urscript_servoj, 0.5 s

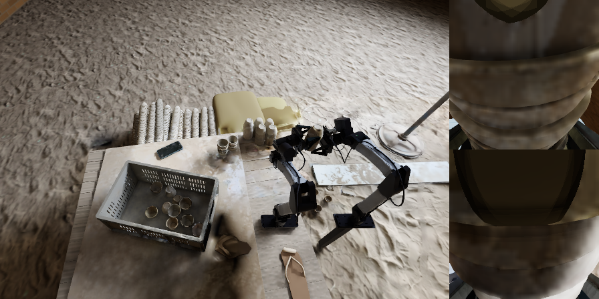R joints 24 90 86 -39 -73 -35, 262 81 342, -19 96 -20, 98 17 -12, 69. L joints 11 73 54 83 81 112, 269 95 435, 26 -95 15, 96 25 -9, 69. Camera -426 542 1255, 59 -2 -81, -2 -100 2
servoj([0.4179, 1.5635, 1.4958, -0.6748, -1.2755, -0.6032]) # right
rq_move(76) # right
servoj([0.1950, 1.2776, 0.9338, 1.4478, 1.4075, 1.9515]) # left
rq_move(76) # left

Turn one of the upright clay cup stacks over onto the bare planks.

servoj([0.4179, 1.5602, 1.4958, -0.6748, -1.2756, -0.6017]) # right
rq_move(84) # right
servoj([0.1941, 1.2609, 0.9294, 1.3866, 1.4079, 2.0022]) # left
rq_move(0) # left
